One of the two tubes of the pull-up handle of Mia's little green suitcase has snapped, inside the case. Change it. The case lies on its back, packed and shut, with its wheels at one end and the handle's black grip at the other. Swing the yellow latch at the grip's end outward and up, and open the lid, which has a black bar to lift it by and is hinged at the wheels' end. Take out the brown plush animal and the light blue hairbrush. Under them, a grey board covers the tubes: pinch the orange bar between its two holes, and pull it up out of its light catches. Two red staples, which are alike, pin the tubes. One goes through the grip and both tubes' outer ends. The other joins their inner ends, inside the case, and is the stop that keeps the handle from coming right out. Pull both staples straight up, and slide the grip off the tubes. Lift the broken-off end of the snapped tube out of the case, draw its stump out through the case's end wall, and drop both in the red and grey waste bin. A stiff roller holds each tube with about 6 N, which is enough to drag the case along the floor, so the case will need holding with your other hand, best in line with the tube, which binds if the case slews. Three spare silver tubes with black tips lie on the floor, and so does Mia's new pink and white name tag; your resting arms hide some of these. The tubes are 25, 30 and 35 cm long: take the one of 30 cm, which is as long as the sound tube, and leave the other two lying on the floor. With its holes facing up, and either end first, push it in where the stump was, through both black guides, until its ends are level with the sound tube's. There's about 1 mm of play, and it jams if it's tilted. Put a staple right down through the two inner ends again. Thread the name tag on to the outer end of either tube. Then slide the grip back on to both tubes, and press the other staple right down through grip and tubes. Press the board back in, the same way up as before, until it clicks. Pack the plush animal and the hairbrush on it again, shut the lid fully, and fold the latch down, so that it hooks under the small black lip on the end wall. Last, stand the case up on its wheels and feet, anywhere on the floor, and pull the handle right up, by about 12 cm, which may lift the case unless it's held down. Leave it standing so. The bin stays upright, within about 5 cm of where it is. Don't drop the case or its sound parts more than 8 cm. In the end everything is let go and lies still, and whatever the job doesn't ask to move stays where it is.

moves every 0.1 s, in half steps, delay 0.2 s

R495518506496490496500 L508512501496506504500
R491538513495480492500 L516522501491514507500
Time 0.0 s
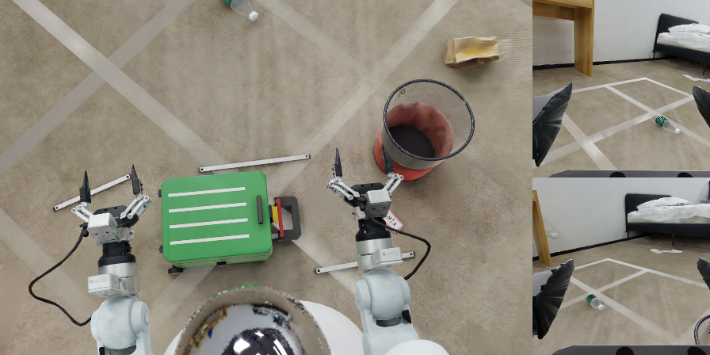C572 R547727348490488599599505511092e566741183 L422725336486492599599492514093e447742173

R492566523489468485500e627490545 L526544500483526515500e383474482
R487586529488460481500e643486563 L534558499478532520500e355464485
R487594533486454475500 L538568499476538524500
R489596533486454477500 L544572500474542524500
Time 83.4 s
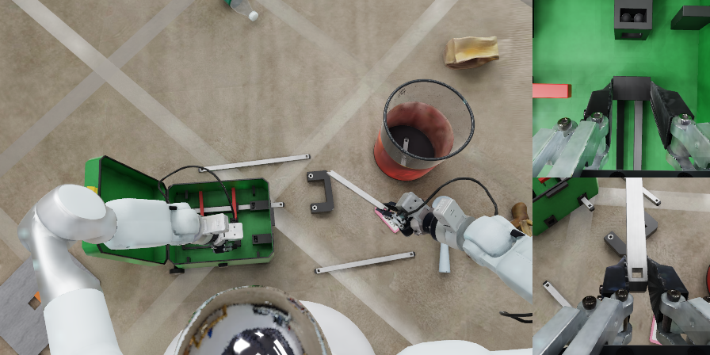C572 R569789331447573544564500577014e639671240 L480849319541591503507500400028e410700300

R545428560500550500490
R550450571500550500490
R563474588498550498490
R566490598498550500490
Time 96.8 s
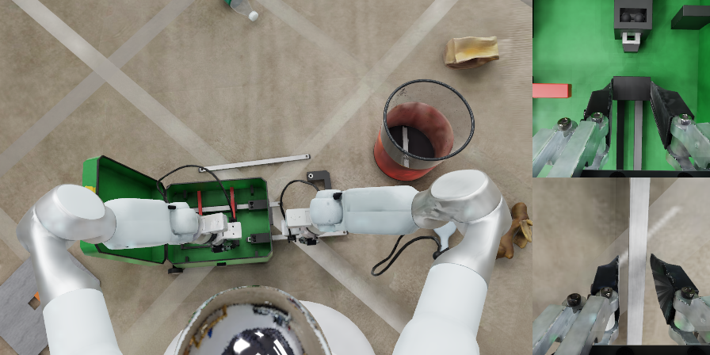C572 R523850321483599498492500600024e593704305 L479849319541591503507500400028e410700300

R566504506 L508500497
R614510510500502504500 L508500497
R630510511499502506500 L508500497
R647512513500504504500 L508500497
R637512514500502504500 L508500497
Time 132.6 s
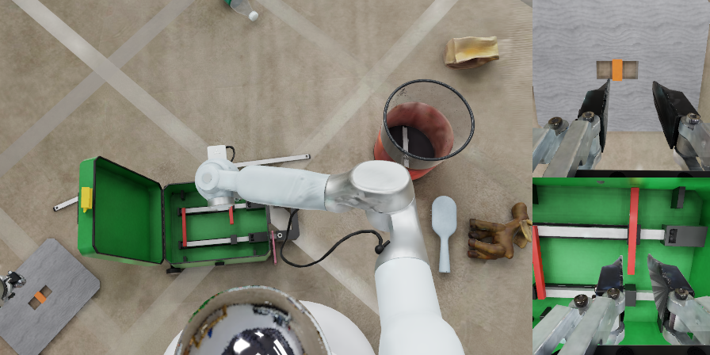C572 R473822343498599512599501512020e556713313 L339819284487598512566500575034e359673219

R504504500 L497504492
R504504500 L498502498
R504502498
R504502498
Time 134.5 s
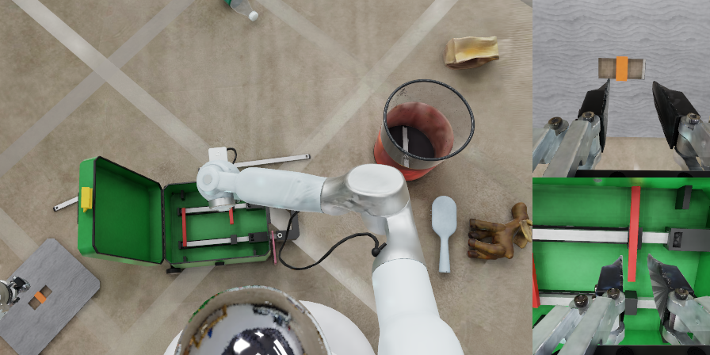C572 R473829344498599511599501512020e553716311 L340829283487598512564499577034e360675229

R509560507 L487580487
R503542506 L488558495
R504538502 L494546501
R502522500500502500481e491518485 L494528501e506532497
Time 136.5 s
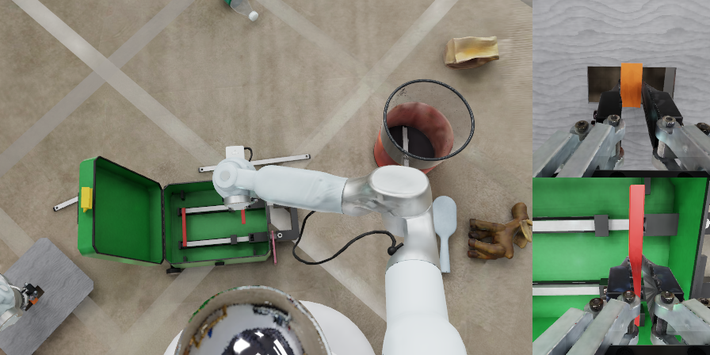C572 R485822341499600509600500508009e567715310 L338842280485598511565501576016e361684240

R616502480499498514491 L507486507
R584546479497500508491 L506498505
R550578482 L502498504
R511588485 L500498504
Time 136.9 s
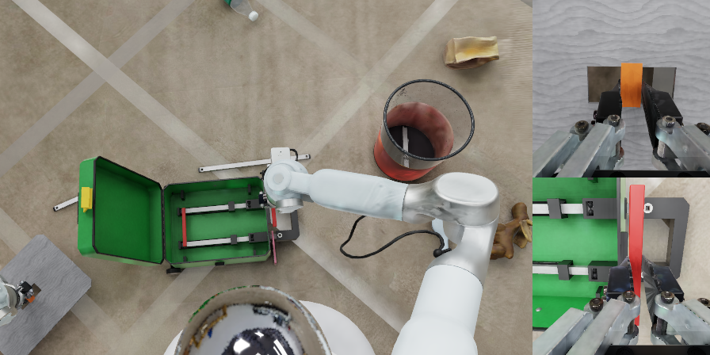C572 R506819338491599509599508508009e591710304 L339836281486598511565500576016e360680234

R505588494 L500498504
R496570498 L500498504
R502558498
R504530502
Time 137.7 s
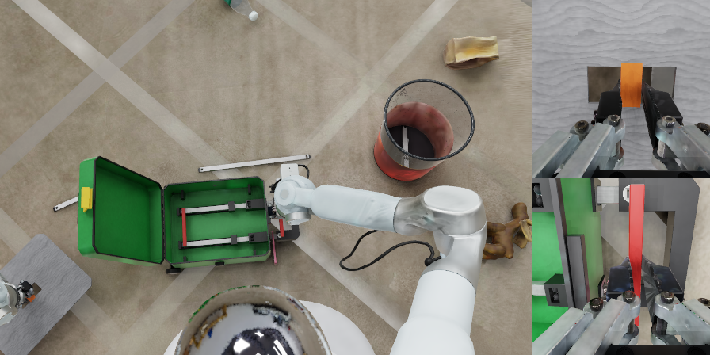C572 R510841335491599507599509508009e588717301 L339836281486598511565500576016e360680234

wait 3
R498504502502500500491
R496506502504498498491
R496510498
R498514496502500496491
R502516498
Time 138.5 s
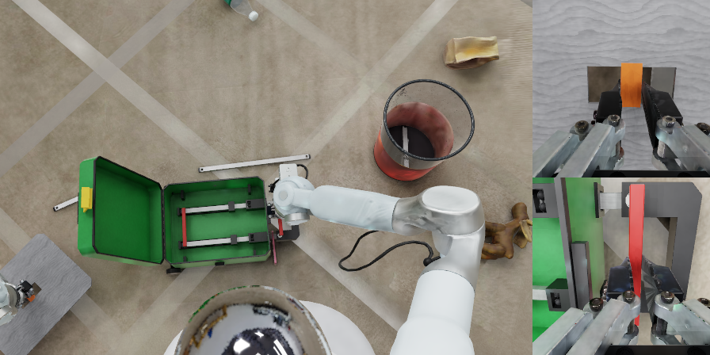C572 R509841336491599509599508509009e587718301 L339836281486598511565500576016e360680234

R500516496
R500518498
R500520498
R500522496
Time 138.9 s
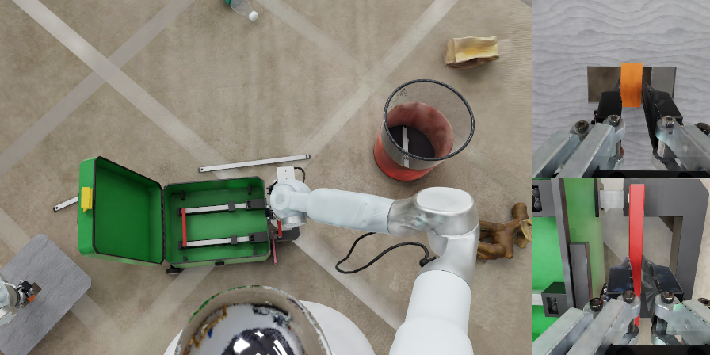C572 R508844336492599510599507509009e586719301 L339836281486598511565500576016e360680234

R500522498
R500514498
R500508496
R500504496
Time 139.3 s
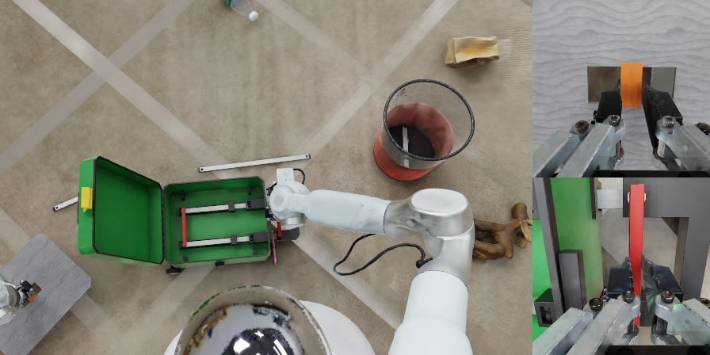C572 R508847336492599510599507509010e584721301 L339836281486598511565500576016e360680234

R502500496
R500500496
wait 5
R500500498498500500514 L503490516502500500490
R500500498498500500511 L505480535504502502490
R500500498500500500509 L512462569508506505490
L516450592509506507490
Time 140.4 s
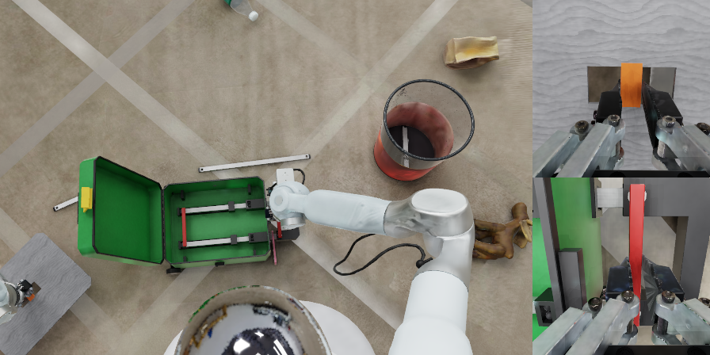C572 R508847336492599510599507509013e584721301 L339835283486598512566500576016e360679234

R508466503 L521432626513508509490
R516434501 L525422645515510511490
R521414510505490507500 L528416657517512512490
R519412510509482511500 L529414655515512509490
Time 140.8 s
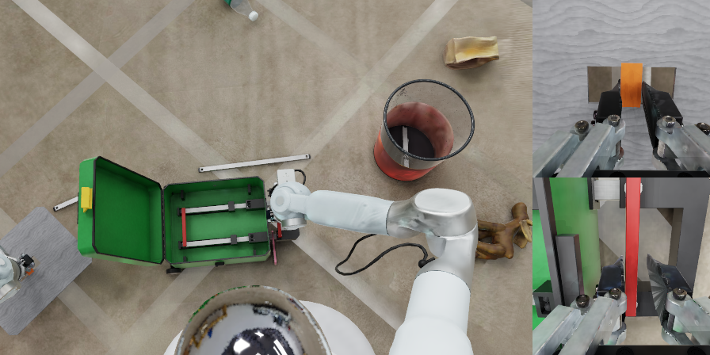C572 R510844335493599510599506508019e587719300 L341824302480596519569500572016e360677235

R518440504515470515509 L525414653515510511490
R506462503518458520509 L525414653515510511490
R511478493518456520512 L523416653515510511490
R512478499520458520508 L517414652515510513490
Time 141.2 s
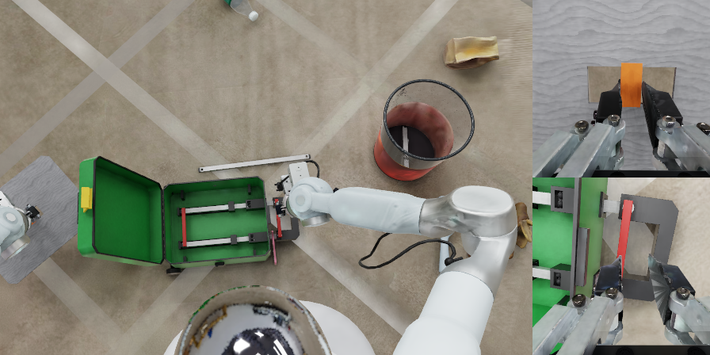C572 R512830337482597516596514526023e600710298 L346807332474592530574499567016e361676243

R512478499520458520510 L529416651517512514490
R512478501518458520507 L539418648517512514490
R516478503520458520510e533460485 L570432637515514511490
R517478508520458520507 L593440629515516511490
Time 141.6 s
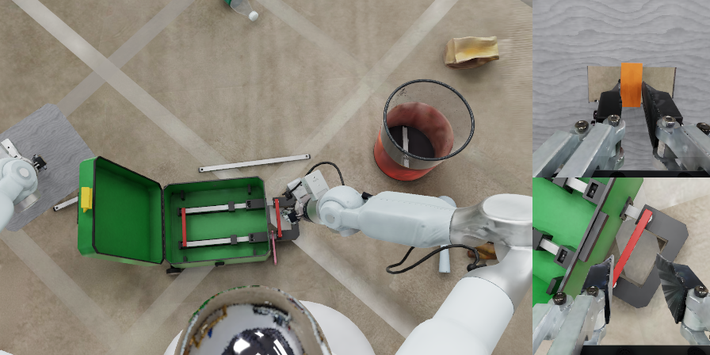C572 R513825336461590521579521557035e610703293 L352790362469586541580499560016e365674256

R522480506521458518511 L628462602511518507490
R521480510521460518508 L645476581508520503490
R521482508521460518508 L662494558506522503490
R521482512523460518500 L667502547506522503490
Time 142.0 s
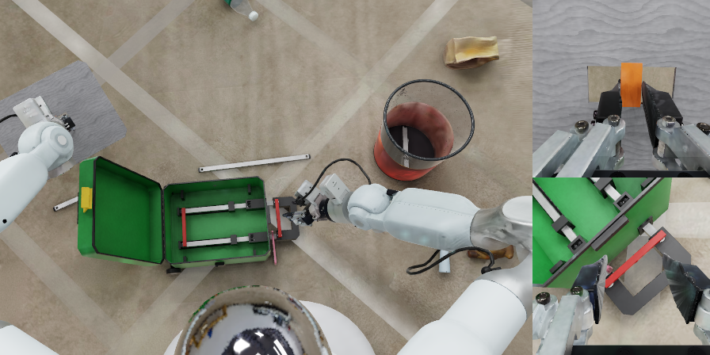C572 R513820335441579517553521582046e615697290 L372780385469579552586500551016e372674271

R521480512523460518500 L674510535504522500490
R521480512521458518500 L672510535504520500490
R521482514521460518500 L672510531504520502490
R519484516521462518500 L672512525504522502490
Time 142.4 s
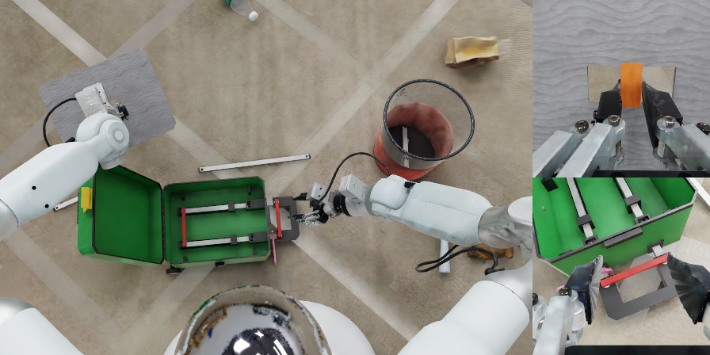C572 R515815334426567507522514597051e616696289 L405780395476577559593499538016e381675284

R517492512515472511500 L669520501500522500490
R513498511509484507500 L662526480496522500490
R507496509508488505500 L640540436482520496490
R508498505506490505500 L621546402472518496490
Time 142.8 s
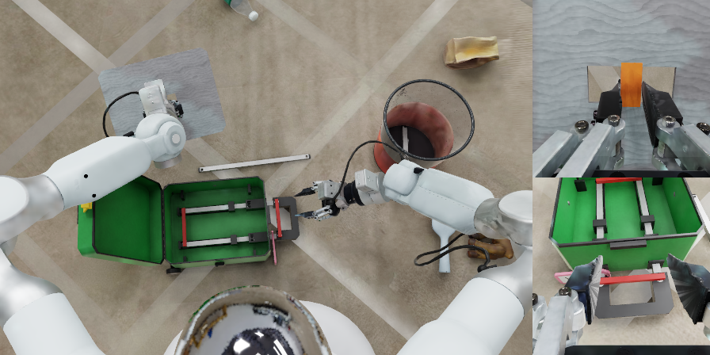C572 R517811335418558496497503600051e613697292 L438783398484576563597500524016e394678295

R505498507504494502500 L585552377468518495490
R503500506 L572554362468518493490
R502498504 L544556361476508502490
Re505508490 L530556368483502511490
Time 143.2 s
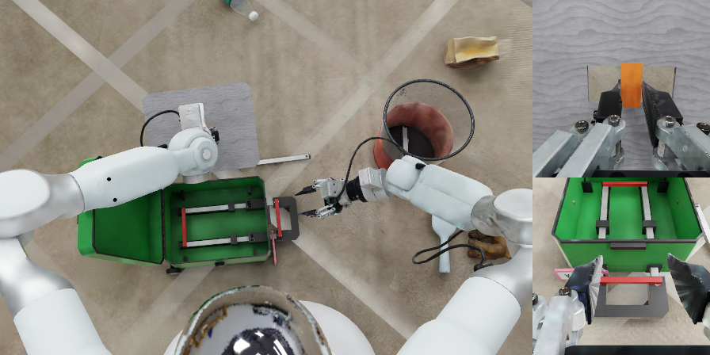C572 R518811335417556493491500600051e612699293 L460791378494587549599500511016e399680299

Re507510489 L524558368487502513490
L516556369487502513490
L507556370487500513490
L507552376489500513490
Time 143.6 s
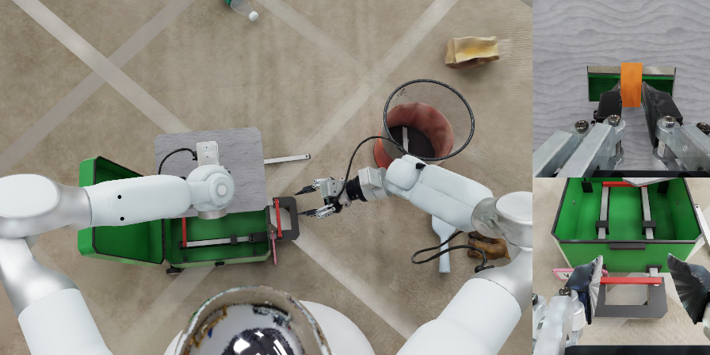C572 R518811336417556493491499600051e613700292 L464802353488591539599508510016e401684299

L506552414493502509490
L506552450496502504490
L499530484
L501512494
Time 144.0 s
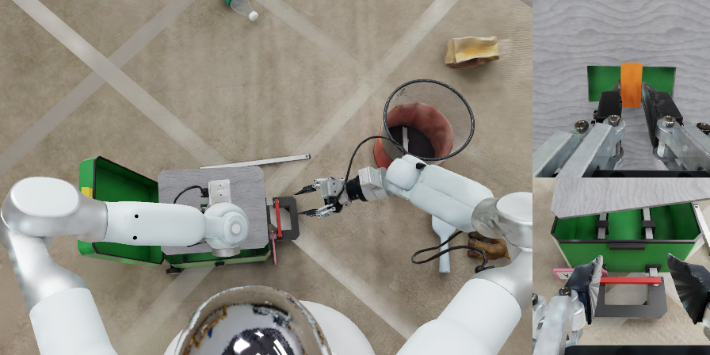C572 R518811336417556493491499600051e613700291 L465812333481592534598517509016e405690300

hold
hold
hold
hold
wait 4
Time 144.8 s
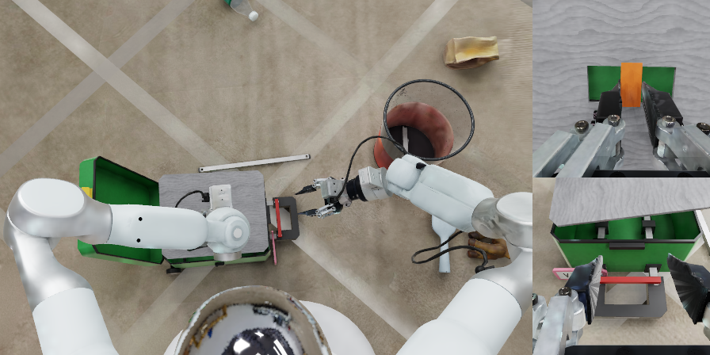C572 R518811336417556493491499600051e613700291 L465815332481592534598517509016e406692300

L498512500
L496522502
L494526499
L494526501498498502490
L498526500
L500526498
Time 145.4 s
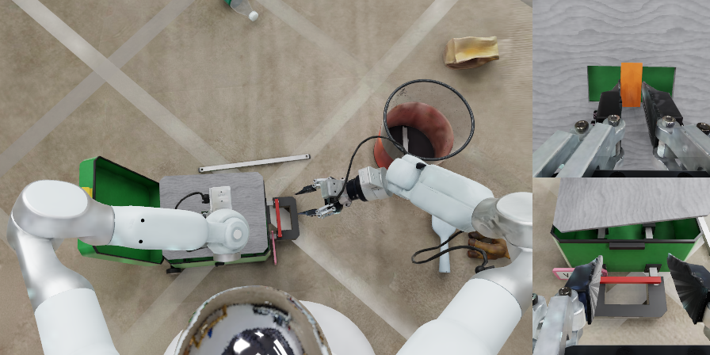C572 R518811336417556493491499600051e613700291 L464819332481592533598517509016e406695300

L502526496
L502528496
L502528498
L500528498
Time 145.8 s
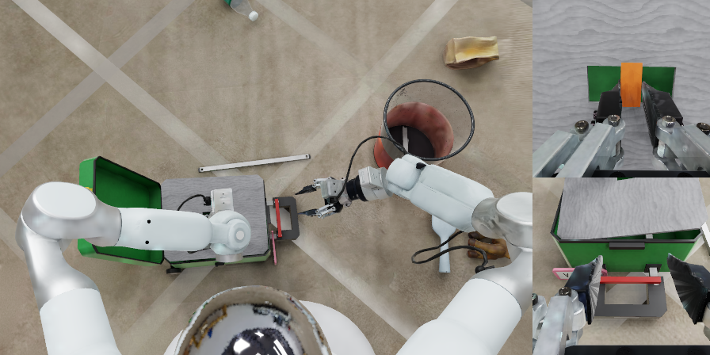C572 R518811336417556493491499600051e613700291 L465824331480592533598517510016e409698300

L500528500
L500530500
L500530498493500491490
L500530498485500483490
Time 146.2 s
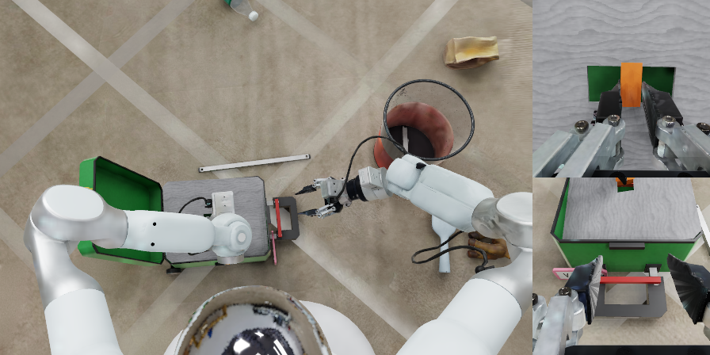C572 R518811336417556493491499600051e613700291 L465829332480592533598518510016e410701300

L498528500482500478490
L498528500482500478490
L496526502485498483490
L496524504489498489490
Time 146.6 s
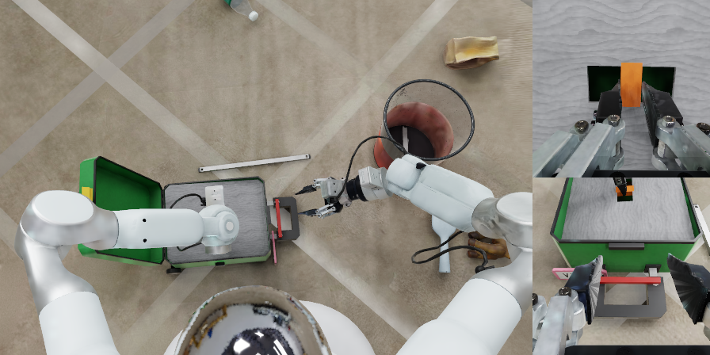C572 R518811336417556493491499600051e613700291 L465835331492597524599507508016e406702297

L498522504494500495490
L496522504
L500518500
L498516500
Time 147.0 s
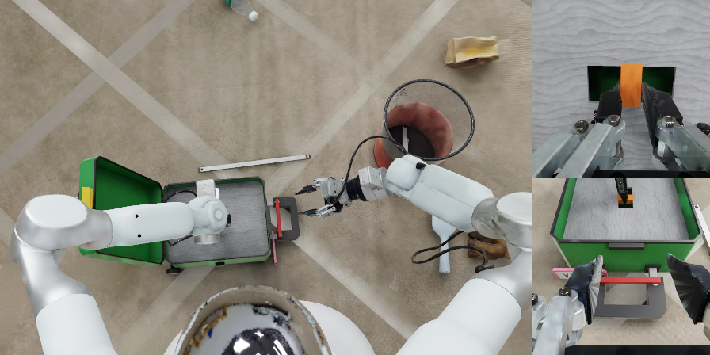C572 R518811336417556493491499600051e613700291 L465840332498598517600500508016e404703296

L498514500
L498514500
L498514500
L498514500
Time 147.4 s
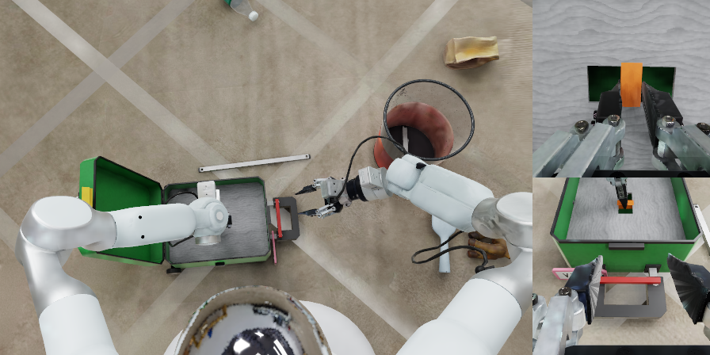C572 R518811336417556493491499600051e613700291 L465843332498598517600500508016e405705295

L498510502
L498510502
L498506502
L498502500
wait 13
R519502494498510498500 L498502500500498500517
R537504489496518496500 L498502500500498500517
R575508472491532493500 L498502500500500500515
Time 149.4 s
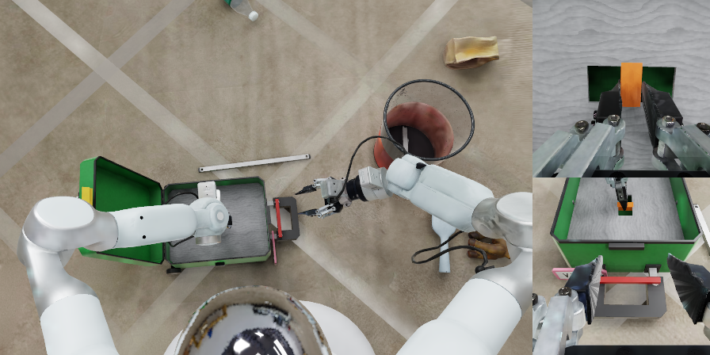C572 R519811336417556494492499600051e614699290 L465844332498598517600500508017e406706295

R594510462487544491500 L500500500500500500506
R613512452485550489500 L498468500
R609508449485550491500 L498436498
R611508451485552491500 L500394504
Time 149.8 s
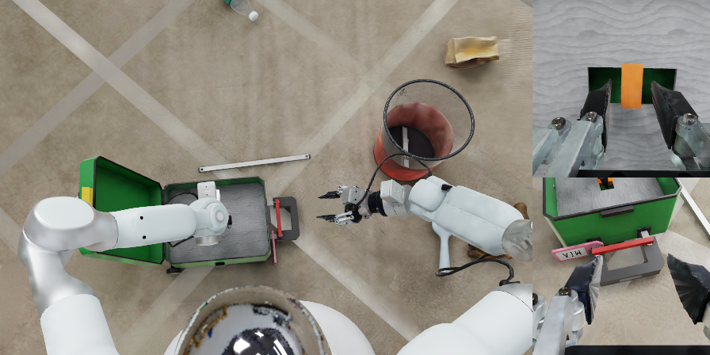C572 R536813333422562512518505598051e624693279 L465844332498598517600501508032e405704295

R613510452485554489500 L502370504
R611510451487552489500 L485366531506510497500
R611508451487552489500 L467374553512518495500
R613510452485552489500 L443394577516522497500
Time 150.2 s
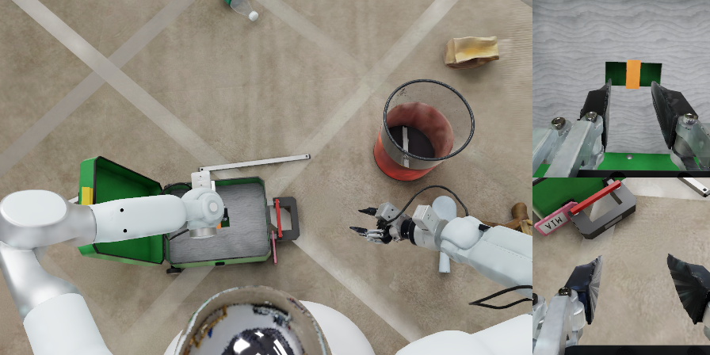C572 R560815326436570533554510583051e634684262 L463823333498598518600501507032e397693295

R613510452485552489500 L434410591518526498500
R612510454485552489500 L425418596518526498500
R614512454485552489500 L421418599518524498500
R614512456487552489500 L419416599520524498500
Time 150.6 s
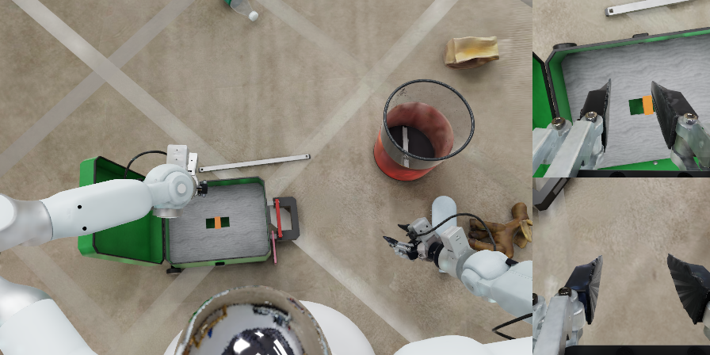C572 R585817318458578546582511556051e638676249 L453802349505595529599498490032e386678288

R614512454487552489500 L415416599520524498500
R612512454487552489500 L406416586520526496500
R612510456487552489500 L397412577522526496500e470446453
R581508467489536491500 L377416551516522497500e470444447
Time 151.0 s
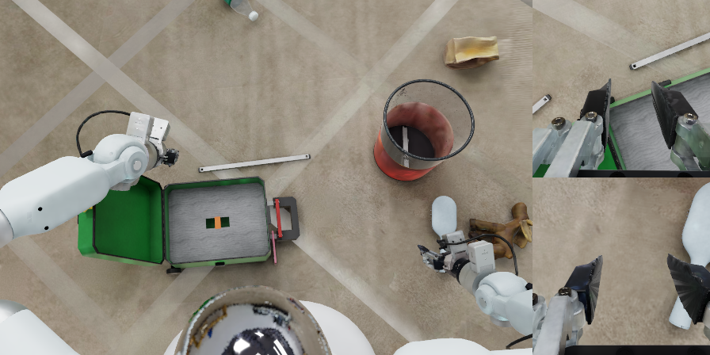C572 R609819311484585550598507520051e639671242 L438786369515590541595498469032e378668279

R550506478493522493500 L372416537512524497500
R533504489496516496500 L362422514510522495500
R531502491496514498500 L358426498512520495500
R519502494498508498500 L364436466512522495500
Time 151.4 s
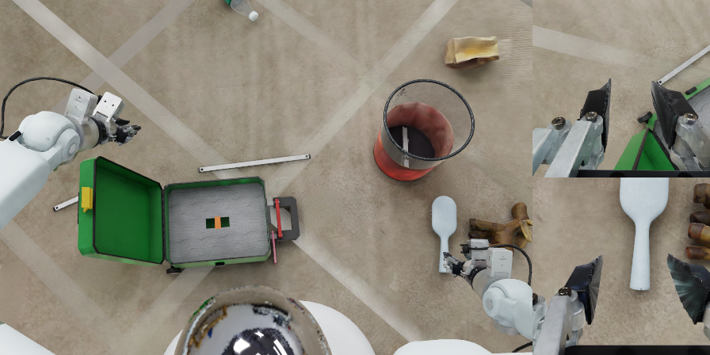C572 R625820305500589546600502496051e639669239 L417769378528584546587499450032e372660268

R508500499 L373442443513524493500
L406464428507534495520
L434482424502542498520
L463496416500548500537
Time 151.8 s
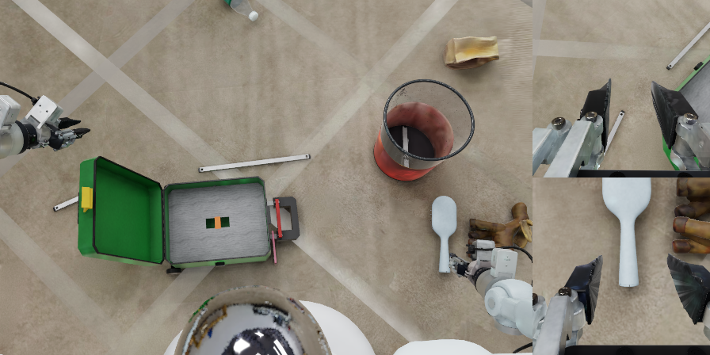C572 R628821304504589545600500491051e639668239 L393757369541579546575500433034e365658254

L470506407500548500527
L485516396500548500536
L496522389500550500524
L502524390500548500515
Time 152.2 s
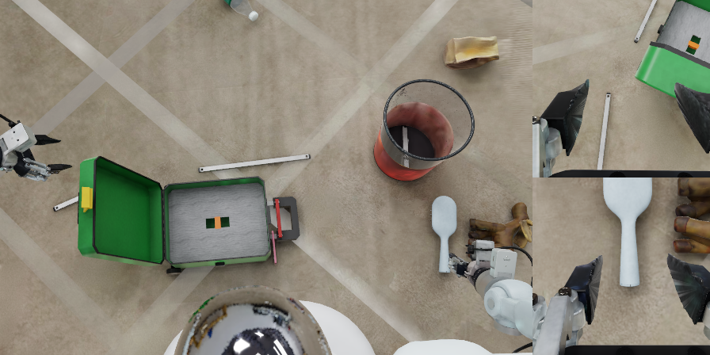C572 R628821304504589545600500491051e639668239 L387756351555578528546500411072e364659250

L503522396500546500505
L505516424498532500500
L506508456500518500500
L504502482500508498500
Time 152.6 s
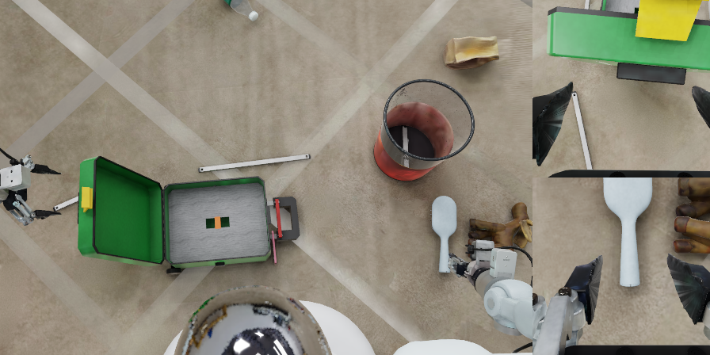C572 R628821304504589545600500491051e639668239 L387761329561579508514500401092e362661246

L503500492e502490504
Le503490506
hold
hold
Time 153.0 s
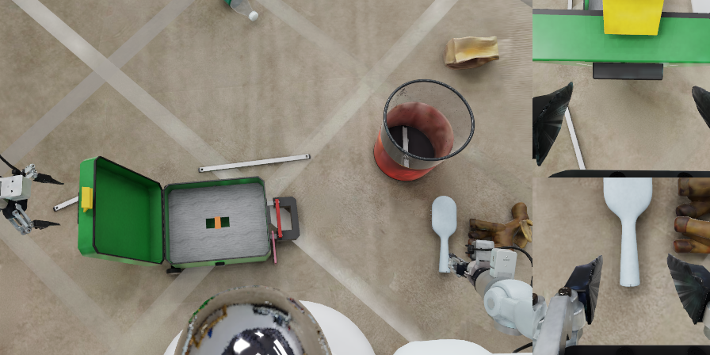C572 R628821304504589545600500491051e639668239 L387762325562578504508499400092e362661245

hold
hold
hold
hold
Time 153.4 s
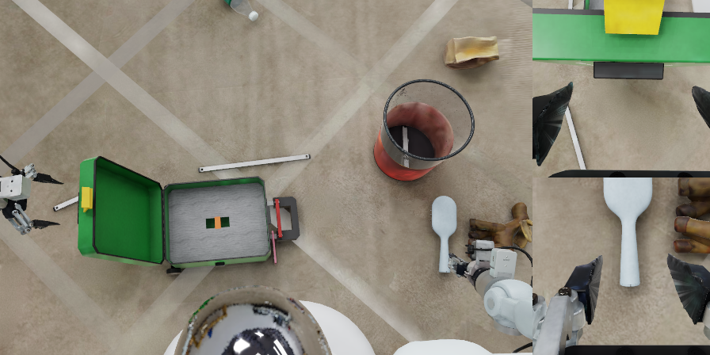C572 R628821304504589545600500491051e639669240 L387761325562578505508499400092e362660246

R501528514
R502556528
R502584542498496500500
R508598547
R510588543
R511572533
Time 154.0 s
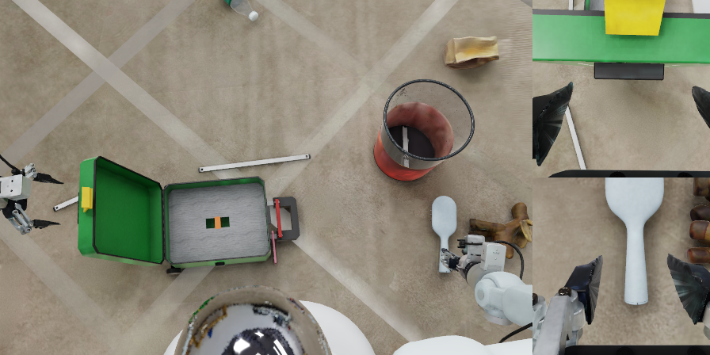C572 R627833310503589545600501491051e637678250 L387761325562578505508500400092e362660246

R514558525
R512552525
R509528517500498498460
R507508509502498498460
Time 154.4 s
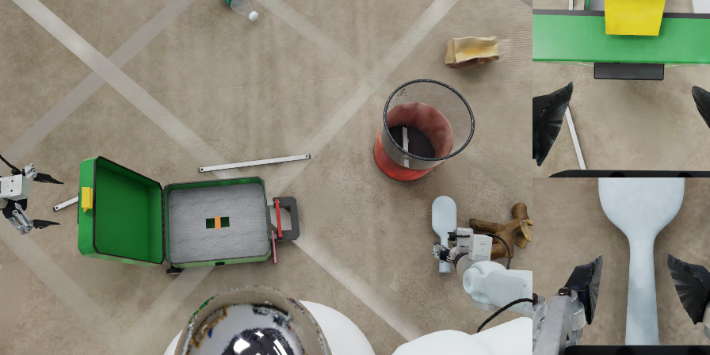C572 R627847316503589545600501492051e633690262 L387761325562578505508500400092e362660246

R506500503502500500466
R502500498500500500485
R500500500500500500488
R500500500500500500488
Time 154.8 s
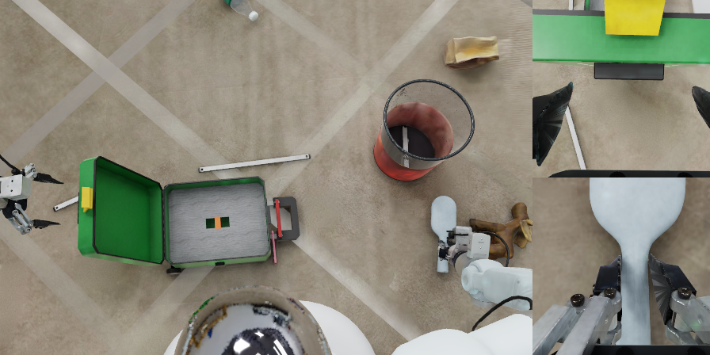C572 R628849318503589545600501492022e632693263 L387761325562578505508500400092e362660246

R502500500500500500488
R502470500
R500440500
R502422504
R495422506
R495450506
